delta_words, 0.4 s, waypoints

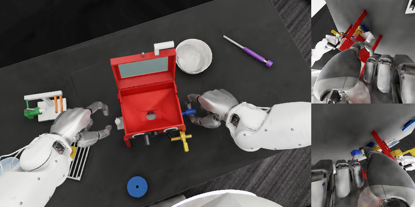R 106 924 272, -51 86 -1, 11 6 -99, 13, tips -48 -84 195, -43 -102 194, -24 -75 100, -4 -78 94, 14 -85 84. L -140 850 224, 59 78 18, -26 -3 97, 30, tips -47 78 197, -46 116 197, -22 76 100, -2 78 94, 15 87 84. Camera 964, 0 95 31, 100 0 0

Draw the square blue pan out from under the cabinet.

R right 6 away 1 tipaway 0 close 13t500500500i500500500l500500500 L right 0 tipaway 0 open 2t500500500i500500500
